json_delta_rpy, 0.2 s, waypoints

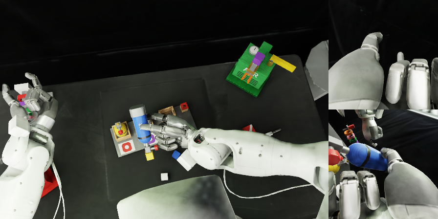R 419 45 188, 6 97 24, -52 -17 84, 39, tips -55 -71 200, -52 -120 200, -27 -76 100, -7 -79 93, 14 -82 85. L 588 363 263, 82 39 41, 54 -77 -34, 54, tips -52 64 198, -50 128 198, -26 77 98, -6 78 94, 16 80 88. Camera 170 25 1028, 32 -6 -94, -18 -98 0

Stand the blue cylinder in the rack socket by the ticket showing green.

{"right": {"position": {"x": 17.0, "y": -30.7, "z": 1.6}, "rotation": {"roll": 2.4, "pitch": 1.7, "yaw": -6.0}, "grip": 0.00, "thumb": {"thumb_x": -0.1, "thumb_y": 0.2, "thumb_z": 0.1}, "index": {"index_x": 0.1, "index_y": 0.2, "index_z": 0.0}, "little": {"little_x": 0.0, "little_y": 0.1, "little_z": 0.1}}, "left": {"position": {"x": 0.0, "y": -0.2, "z": -0.2}, "grip": 0.58, "thumb": {"thumb_x": 0.0, "thumb_y": 0.2, "thumb_z": 0.0}, "index": {"index_x": 0.1, "index_y": -0.3, "index_z": 0.0}}}
